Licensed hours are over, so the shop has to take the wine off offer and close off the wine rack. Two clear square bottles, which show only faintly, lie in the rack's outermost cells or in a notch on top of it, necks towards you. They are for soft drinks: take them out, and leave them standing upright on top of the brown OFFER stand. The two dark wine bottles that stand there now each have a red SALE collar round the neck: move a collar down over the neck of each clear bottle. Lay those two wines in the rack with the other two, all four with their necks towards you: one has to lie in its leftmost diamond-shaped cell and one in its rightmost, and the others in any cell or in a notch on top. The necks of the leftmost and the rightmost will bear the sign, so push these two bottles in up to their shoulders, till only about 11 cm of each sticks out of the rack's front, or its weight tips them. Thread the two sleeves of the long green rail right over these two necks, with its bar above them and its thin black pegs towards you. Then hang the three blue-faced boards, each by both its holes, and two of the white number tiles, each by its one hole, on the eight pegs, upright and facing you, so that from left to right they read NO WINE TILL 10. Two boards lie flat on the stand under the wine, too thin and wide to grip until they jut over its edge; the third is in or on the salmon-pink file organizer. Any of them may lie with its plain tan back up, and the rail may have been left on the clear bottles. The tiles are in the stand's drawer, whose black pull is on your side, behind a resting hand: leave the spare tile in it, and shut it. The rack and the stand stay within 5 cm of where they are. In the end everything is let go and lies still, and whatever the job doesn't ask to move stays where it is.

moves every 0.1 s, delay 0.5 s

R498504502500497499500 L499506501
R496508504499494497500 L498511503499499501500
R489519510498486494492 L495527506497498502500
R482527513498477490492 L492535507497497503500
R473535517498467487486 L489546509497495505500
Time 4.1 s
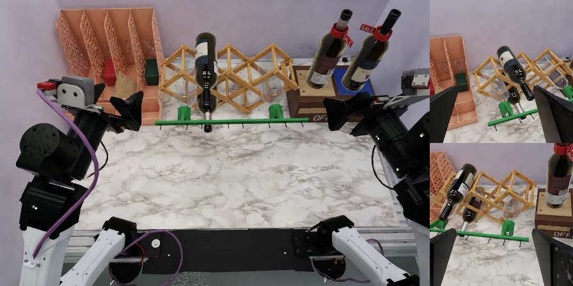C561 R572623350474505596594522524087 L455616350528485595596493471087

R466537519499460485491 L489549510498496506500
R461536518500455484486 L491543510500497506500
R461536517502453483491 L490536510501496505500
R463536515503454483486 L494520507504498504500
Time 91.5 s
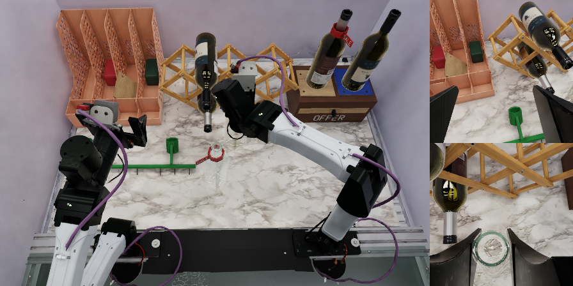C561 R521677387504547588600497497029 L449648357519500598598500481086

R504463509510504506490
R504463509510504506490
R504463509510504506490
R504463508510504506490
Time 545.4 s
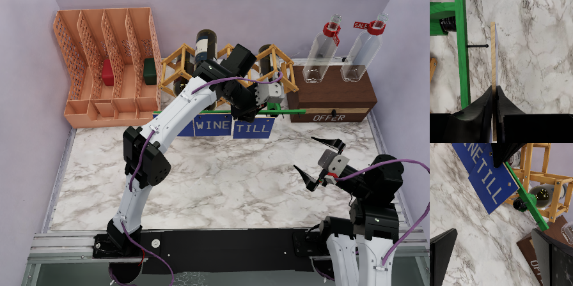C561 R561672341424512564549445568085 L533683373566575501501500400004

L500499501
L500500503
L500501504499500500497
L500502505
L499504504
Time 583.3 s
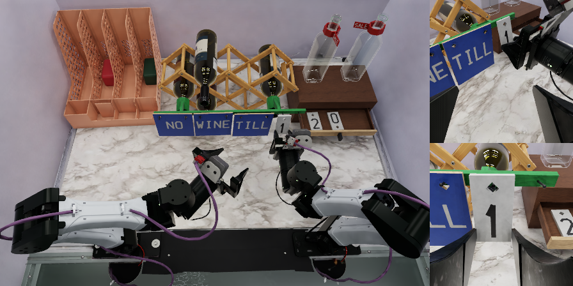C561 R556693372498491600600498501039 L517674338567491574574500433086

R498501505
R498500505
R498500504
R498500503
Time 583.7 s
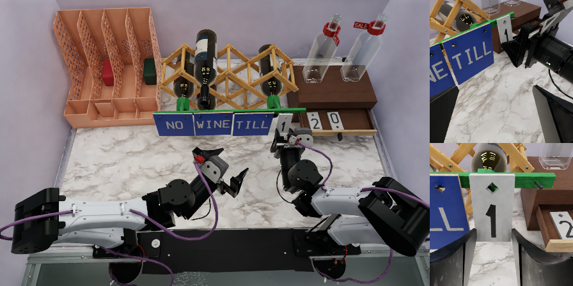C561 R556694374498491600600498502039 L517674338567491574574500433086

R498500502
R498499501
R498499501
R498499501
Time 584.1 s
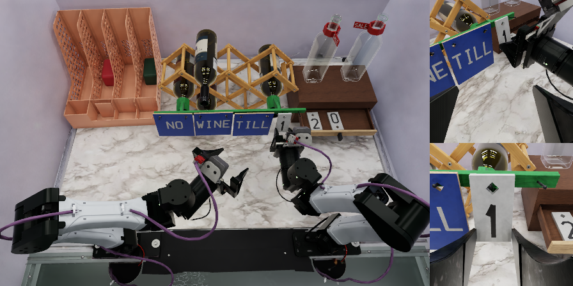C561 R556694375498491600600498502039 L517674338567491574574500433086

R498499501
R498499501
R498499501
R499499501
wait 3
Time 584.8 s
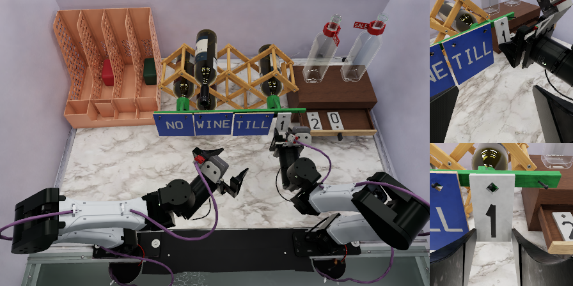C561 R556694375498490600600498502039 L517674338567491574574500433086

hold
hold
hold
R499502501
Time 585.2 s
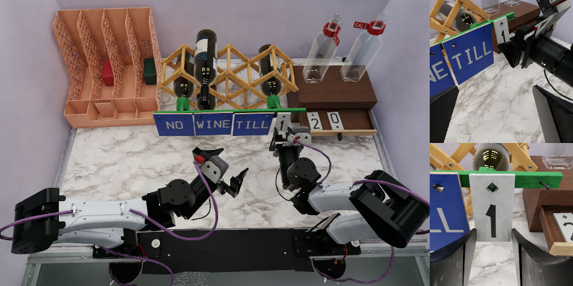C561 R556694375497490599600499503039 L517674338567491574574500433086

R499503503
R499503504
R499501504
R499499502
R499499501
hold
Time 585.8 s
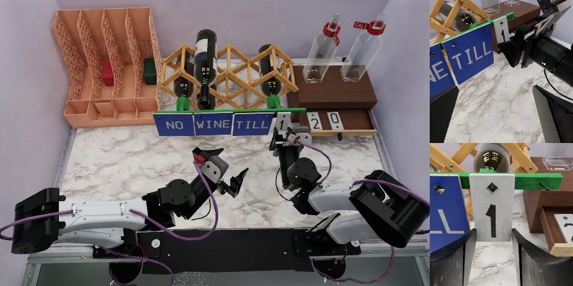C561 R556694375497490599600499503039 L517674338567491574574500433086

R500500501
R500500501500501500514
R500500501500501500508
R500499501500500500507
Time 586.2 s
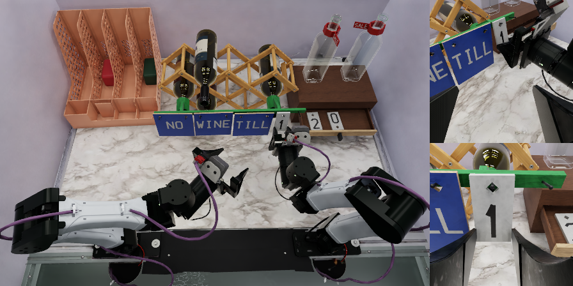C561 R556695376497490599600499503039 L517674338567491574574500433086

hold
hold
hold
hold
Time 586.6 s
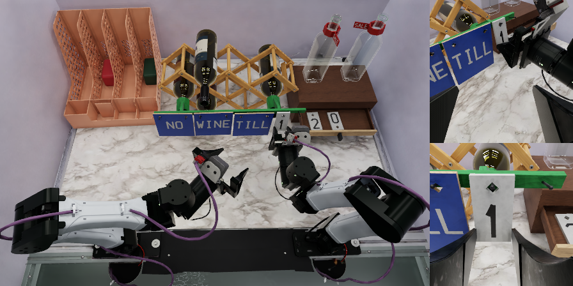C561 R556695377497490599600499503048 L517674338567491574574500433086

hold
hold
hold
hold
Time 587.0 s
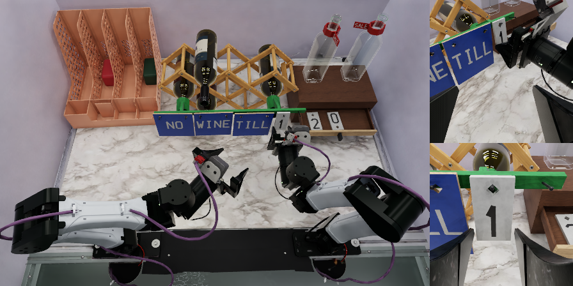C561 R556695377497489599600499503046 L517674338567491574574500433086

hold
hold
hold
hold
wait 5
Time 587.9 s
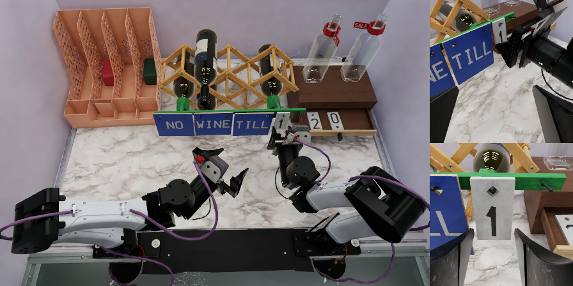C561 R556695377497489599600499503046 L517674338567491574574500433086

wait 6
R502504492499501498500
R504507484498501497500
R505508478497501497500
R506511473497501496500
R507515469496502495500
R508517467496503494500
R507510468496503495500
R507501470498503497500
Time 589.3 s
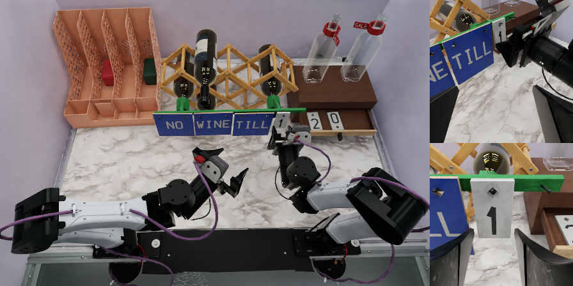C561 R556693375497488599600501503046 L517674338567491574574500433086

R509475480497505500500
R511457489494507500500
R511443497491509500500
R506438500489508499500
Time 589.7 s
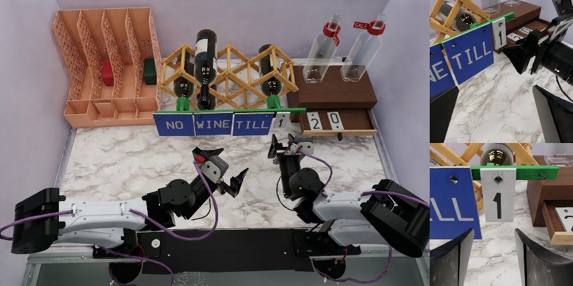C561 R555693366495488599600502505046 L517674338567491574574500433086

R506461502483507494500
R507481504478507490500
R518496506474509491500
R527503507472511493500
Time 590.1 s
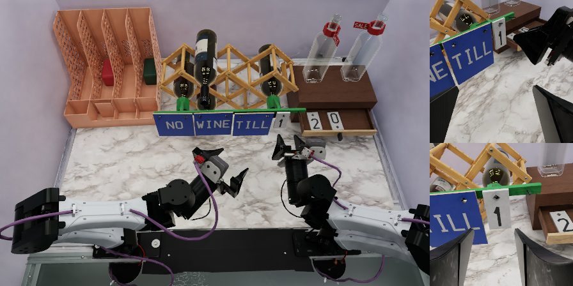C561 R558671361502481598598518501046 L517674338567491574574500433086

R539521510467513493504
R544536511463513493500
R551555511458513493500
R554565510454512495500
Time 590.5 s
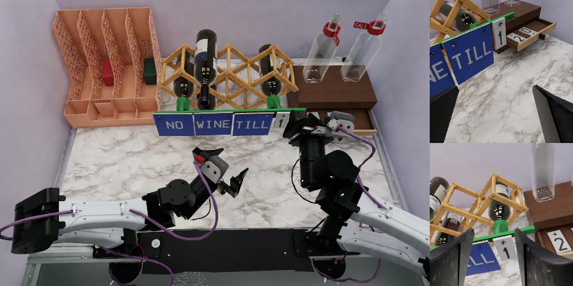C561 R561649361508490599597525494046 L517674338567491574574500433086

R554572510453509497500
R551572509453506499500
R542569511456499501500
R536565513458493503500
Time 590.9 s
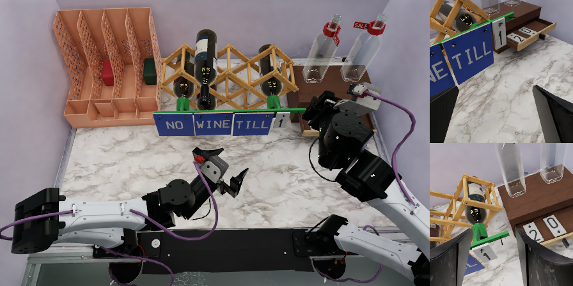C561 R576646366526514596593521471049 L517674338567491574574500433086

R528559517462484504500
R523557520465478504500
R514558523468469506500
R508557525470464507500
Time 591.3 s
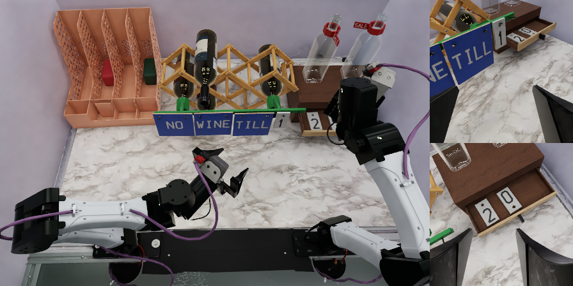C561 R597664372542551575587503450049 L517674338567491574574500433086

R503553526473461509500
R501549525476461509500
R499540518481466508500
R498533511484471507500
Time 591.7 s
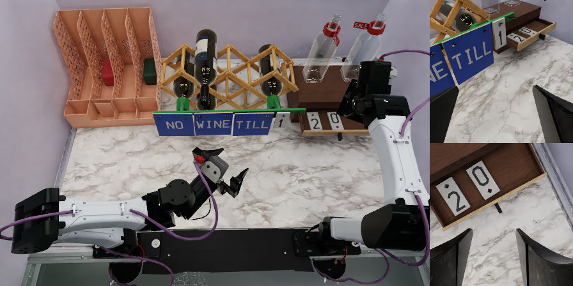C561 R608681378531576556591493459049 L517674338567491574574500433086

R496522503489479505500
R496514500492485503500
R497510496494490502500
R498508496495493501500
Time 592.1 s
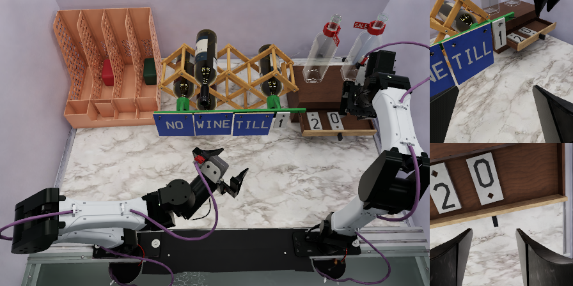C561 R611695387508590542599496489049 L517674338567491574574500433086

R499509496495495501500
R499510496495496500500
R499510496495497500500
R499510497496497500500
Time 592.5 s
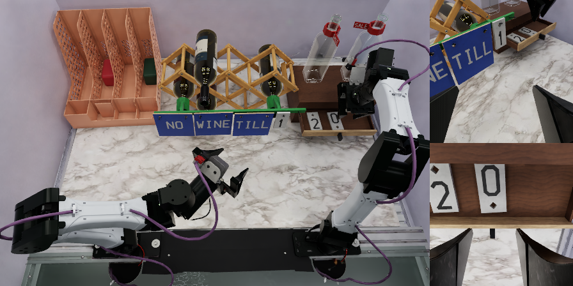C561 R611699389499593537600499504049 L517674338567491574574500433086

R499510497496497500500
R499510497496497500500
R499510497496497500500
R499510497496497500500
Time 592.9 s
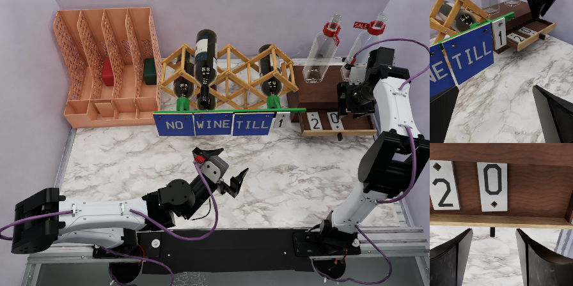C561 R611699389498593537600500505049 L517674338567491574574500433086

R499510497496497501500
R499509497496498501500
R499506497497498501500
R499502497
R499501498
R499501498
R499500498
R499500498
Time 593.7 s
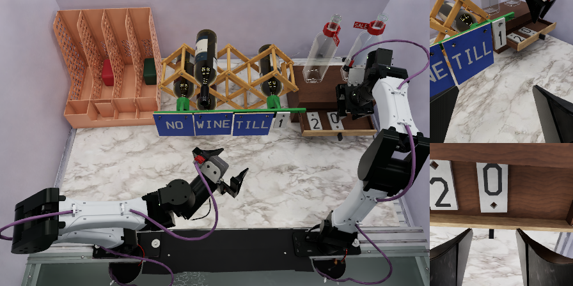C561 R611701389498594534600500507050 L517674338567491574574500433086

R499501498
hold
hold
hold
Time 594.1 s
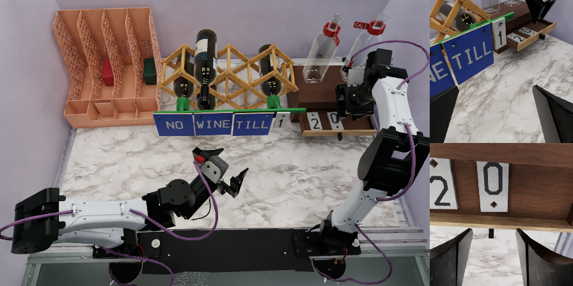C561 R611701389497594534600500508050 L517674338567491574574500433086

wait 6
R501509499499502499500
R501518498497503499500
R501527501497503499500
R501533506499503499500
R501533511500503498500
R501531513501503498500
R501526514502503498500
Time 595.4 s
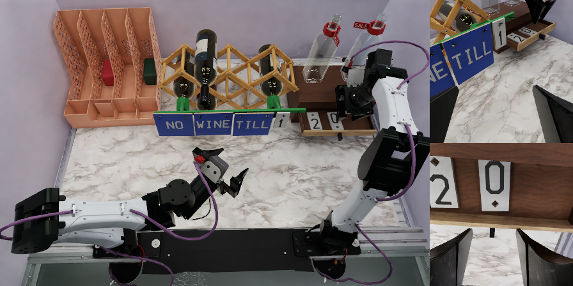C561 R610703387496595532600501508050 L517674338567491574574500433086

R501524514503503498500
R500515515504502498500
R499506518505500499500
R499500515504500499500
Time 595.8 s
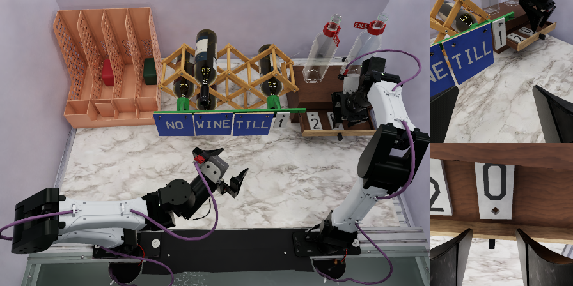C561 R611711388496596529600502508050 L517674338567491574574500433086

R498499512503500499500
R498500512503500499500
R498500511503500499500
R498500510503500499500
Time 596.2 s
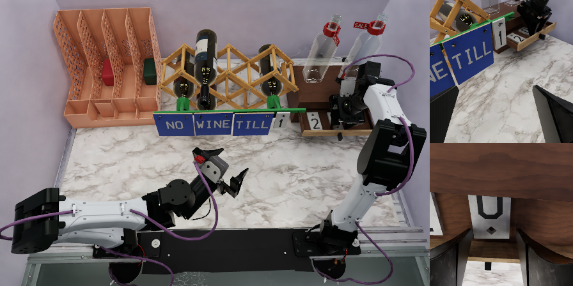C561 R611715390496595531600501508050 L517674338567491574574500433086

R498500510
R498500510503500499460
R498500510503500499460
R498500510503500499461
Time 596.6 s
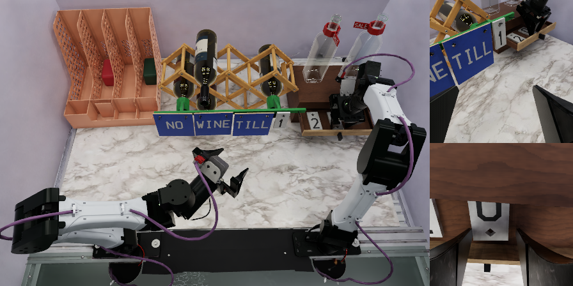C561 R611715390496595531600501508050 L517674338567491574574500433086

R498500509502500499461
R498500508502500499461
R498494505
R498488503
R498476499
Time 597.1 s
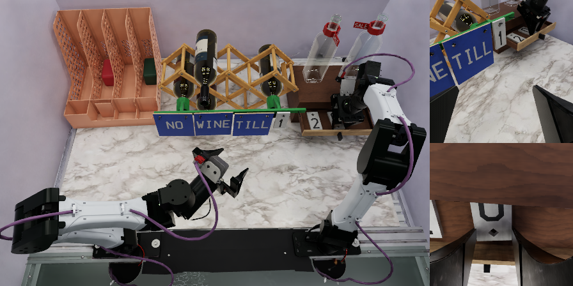C561 R611716391497595532600501508040 L517674338567491574574500433086

R499464495
R498460490
R498460487
R498467486
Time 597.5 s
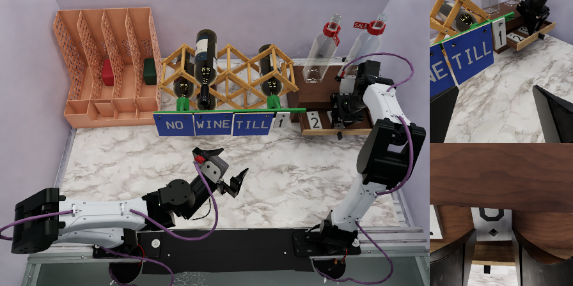C561 R611715392497595533600500508040 L517674338567491574574500433086

R499468490
R500471494504501499490
R500475495504501499490
R500479495504501499490
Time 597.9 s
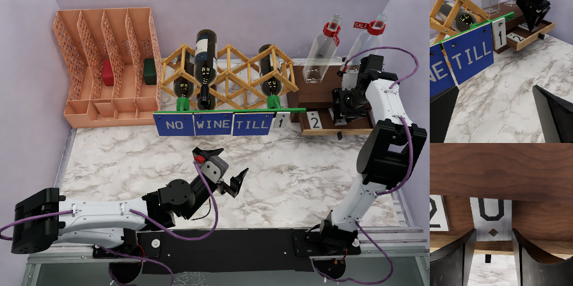C561 R611710392497595531600501508040 L517674338567491574574500433086

R499481496503500499490
R500481496503500499490
R500481496504500499490
R500482497504501499490
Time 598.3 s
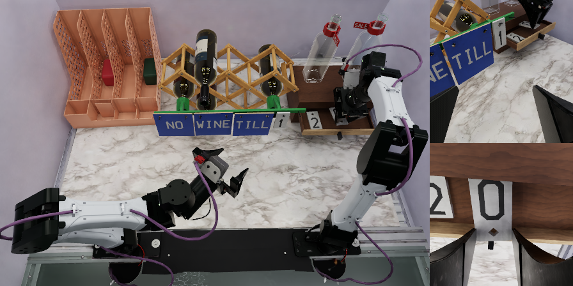C561 R611706390496595530600501508039 L517674338567491574574500433086

R499482497504501499490
R499482497504500499490
R500482497504500499490
R500482496504501499490
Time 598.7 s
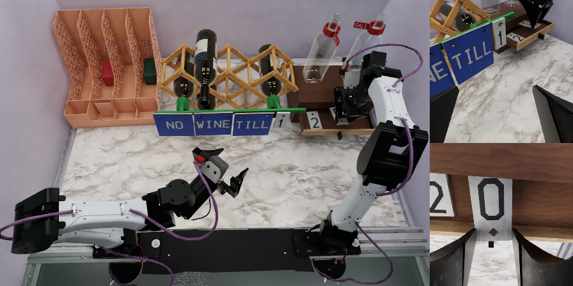C561 R611706390496595530600501508039 L517674338567491574574500433086

R500482496504501499490
R500482497504501499490
R500483497503500499490
R500483497503500499490
R500483497503500499490
R500483497503501499490
R500483497503501499490
R500484497503501499490
R500486497503501499490
R500487497503500499490
R500487497
R500488497
R500489497
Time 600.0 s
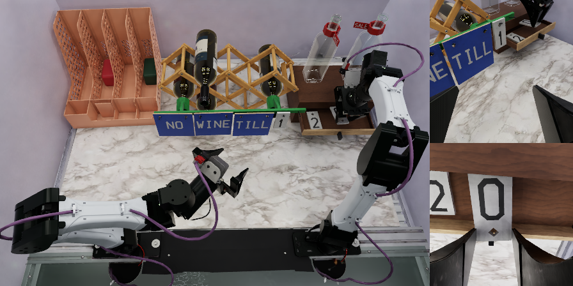C561 R611705390496595531600501508039 L517674338567491574574500433086

R500489497
R500489497
R500489497
R500489497
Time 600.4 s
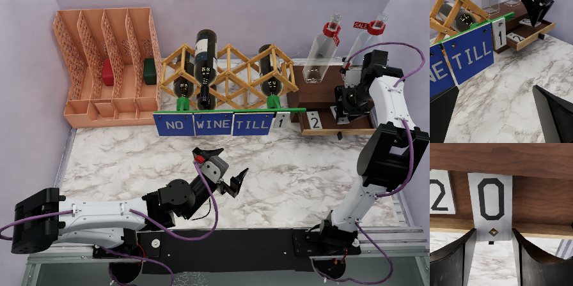C561 R611704390497595531600501508039 L517674338567491574574500433086

R500489497
R500490497
R499494498
hold
R500503499
R501503500
R501504500
R501508490496501501490
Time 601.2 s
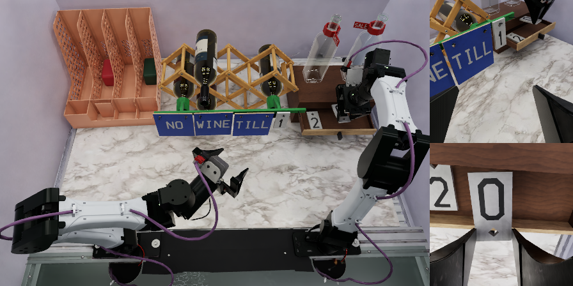C561 R611701389497594534600500508039 L517674338567491574574500433086

R501512481494502502490
R499503472496498502490
R497494465499493501490
R491490454502481502490
R485492445504470503490
R479505441503462503490
R476516443503458503490
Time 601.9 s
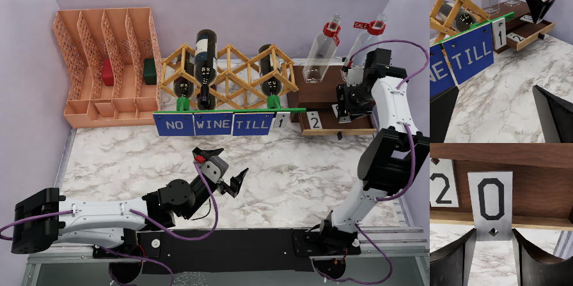C561 R610701385497594533600501509039 L517674338567491574574500433086

R474526453501455502490
R474532459500454502490
R476535466498453501490
R477538468497453500490
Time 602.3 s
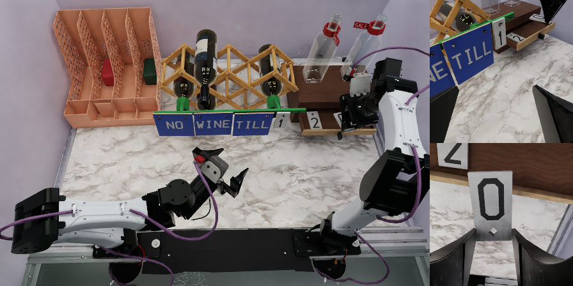C561 R608695371490592537596499527039 L517674338567491574574500433086

R477540470496453499490
R477542471495453499490
R475541471494452500490
R475540470494452501490
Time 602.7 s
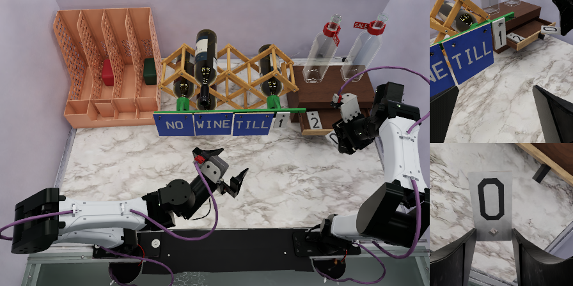C561 R601701356475591532574497567039 L517674338567491574574500433086

R477546465492456503490
R479552460489460504490
R484555466490470504490
R488554477492479504490
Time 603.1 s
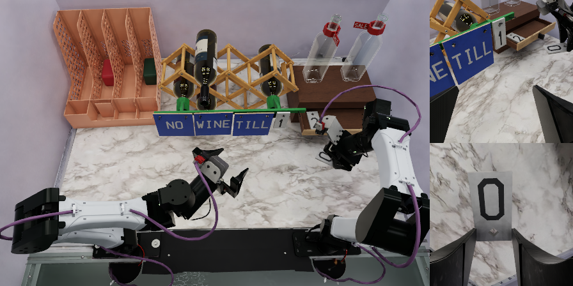C561 R596710350469593519545496589039 L517674338567491574574500433086

R493547488495488503490
R495540494497493502490
R496528496497496502490
R496521494497497502490
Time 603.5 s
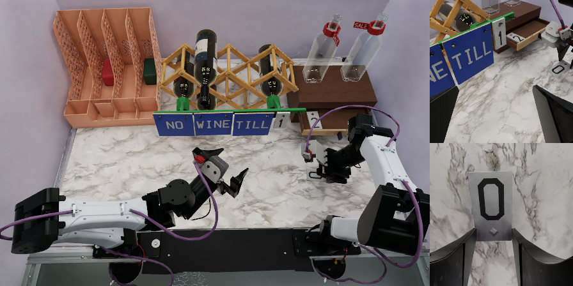C561 R591722340464593501508502600039 L517674338567491574574500433086

R496516492495498502490
R495515490494498502490
R495510495497499502490
R495504501500499503490
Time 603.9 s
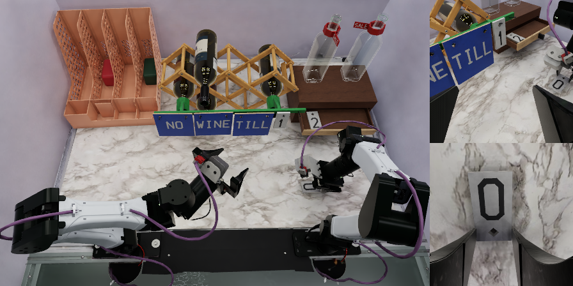C561 R590732339464593498499502600039 L517674338567491574574500433086

R495504501500499503515
R495504499499499503515
R495505497498499503515
R495505495497499503500
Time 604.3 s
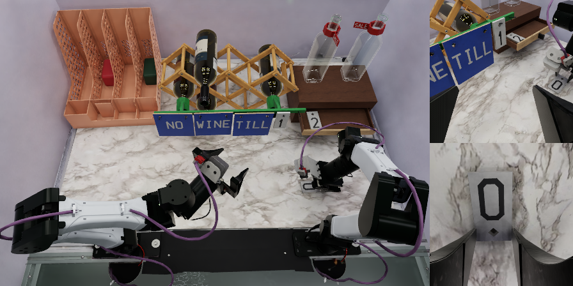C561 R590732340464593498499501600039 L517674338567491574574500433086

R494505495496499503500
R494505494496499503500
R494505494496499503500
R494505494496499503500
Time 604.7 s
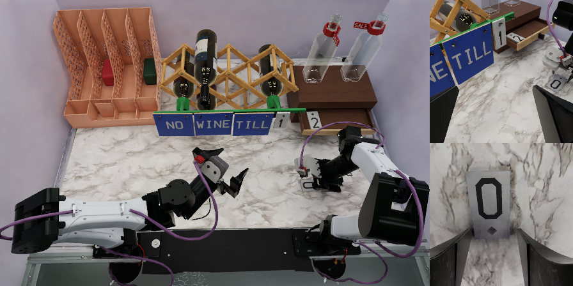C561 R591732341464593501498498600053 L517674338567491574574500433086

R494505494496499503500
R495505494496499503500
R495505495497499503500
R495505495496499503500
R496505495496499502500
R496505495496499502500
R497505495497499502500
R497504495497499502500
R497504495497500502500
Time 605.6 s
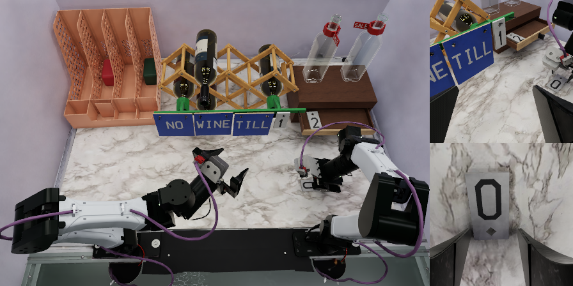C561 R590732341463593501498498600053 L517674338567491574574500433086

R497504495497500502500
R497504495497500502500
R497504495497500502500
R497504495497500502500
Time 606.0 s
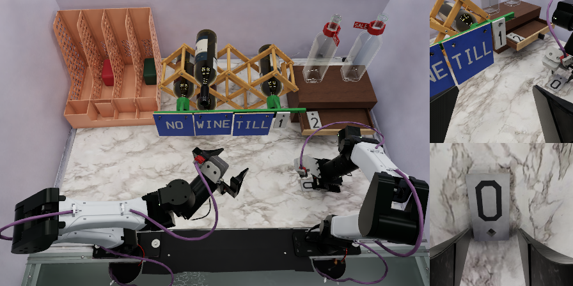C561 R590732341463593501497498600053 L517674338567491574574500433086

R497504495497500502500
R497504495497500502500
R498504495497500501500
R499503495
R499503496
R499503496
R499503496
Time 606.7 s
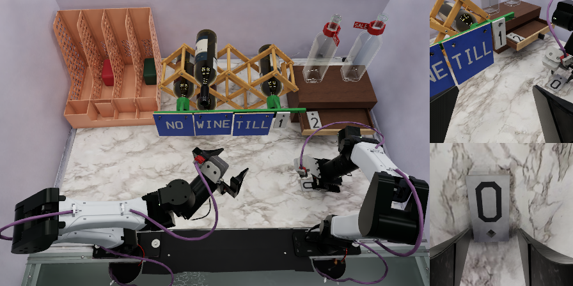C561 R590732341462593500497499600053 L517674338567491574574500433086

R499502496
R499503496
R499503496
R499503496
R499497495
R499492494
R500477492494509498500
R501463491491518496500
R503459490487535493500
R505463484483548489500
R505478475477559487500
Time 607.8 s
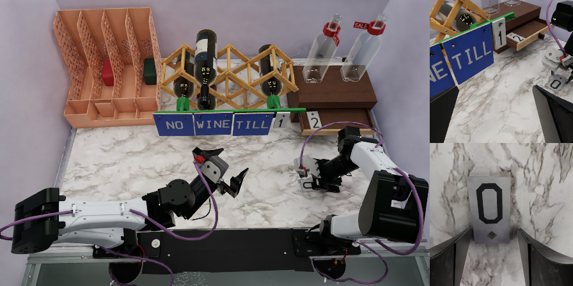C561 R590732341462592499498500600053 L517674338567491574574500433086

R504486472475565486500
R502489478477570485500
R500488483480572483500
R498488489484573482500
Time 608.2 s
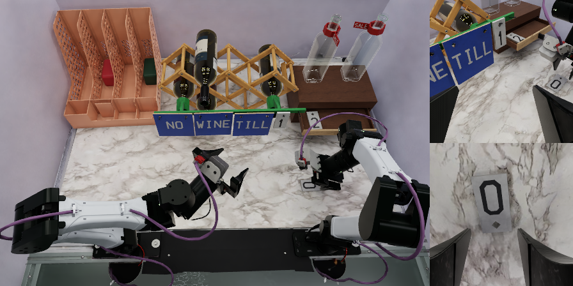C561 R589723340464593500518507598053 L517674338567491574574500433086

R496488494487574481500
R496489499490575481500
R495490503492575481500
R495491508495575481500
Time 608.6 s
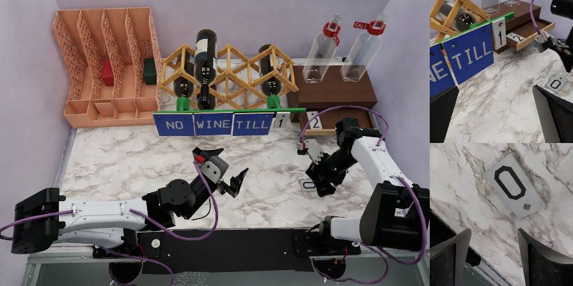C561 R587721332474596494575524562053 L517674338567491574574500433086

R495491512498575480500
R497492517501576480500
R499493521503576480500
R502493524506575481500
